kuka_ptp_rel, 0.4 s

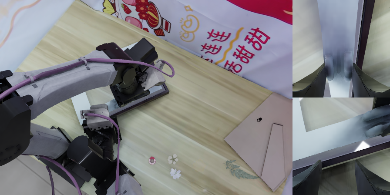R joints 82 105 46 25 35 21, 146 187 42, 66 60 -45, 67 -74 0, 42. L joints -13 89 55 -52 2 18, 234 182 49, 7 -6 -100, -52 -85 1, 32. Camera 103 2 699, 26 17 -95, 55 -83 0

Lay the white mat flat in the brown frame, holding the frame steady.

R: PTP_REL {A1 -0.04, A2 -0.03, A3 0.05, A4 -0.15, A5 -0.09, A6 0.08}
R: GRIP(41.6)
L: PTP_REL {A1 -1.60, A2 0.66, A3 0.20, A4 0.52, A5 -0.12, A6 -1.57}
L: GRIP(0.0)
